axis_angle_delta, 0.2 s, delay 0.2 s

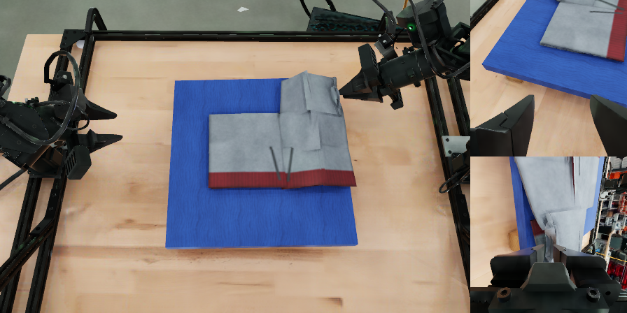R 124 -186 128, -3 79 -61, -1 61 79, 10. L -2 256 208, 29 -71 -64, -94 -35 -3, 39. Camera -309 22 801, 39 2 -92, 2 -100 -2

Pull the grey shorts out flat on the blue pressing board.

right position: 0.0 -0.1 -0.9; rotation: 0.90 0.44 0.06 0.7; gripper: 0.0
left position: 0.0 0.0 0.0; rotation: 0.92 -0.18 -0.36 0.1; gripper: 4.0
